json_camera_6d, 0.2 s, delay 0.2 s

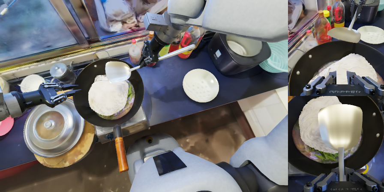R -17 -133 599, -44 36 82, -25 -93 28, 12. L -266 -31 543, 65 -28 71, 59 77 -23, 21. Camera 886, 0 -29 -96
{"right": {"position": [-0.017, -0.133, 0.599], "rotation": [-0.860, 0.081, -0.503, -0.249, -0.928, 0.276], "gripper": 0.012}, "left": {"position": [-0.266, -0.031, 0.543], "rotation": [0.483, -0.572, -0.663, 0.592, 0.771, -0.234], "gripper": 0.021}}

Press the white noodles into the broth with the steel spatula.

{"right": {"position": [-0.076, -0.133, 0.589], "rotation": [-0.839, 0.284, -0.464, -0.428, -0.872, 0.239], "gripper": 0.000}, "left": {"position": [-0.238, -0.050, 0.561], "rotation": [0.541, -0.586, -0.603, 0.582, 0.778, -0.234], "gripper": 0.020}}
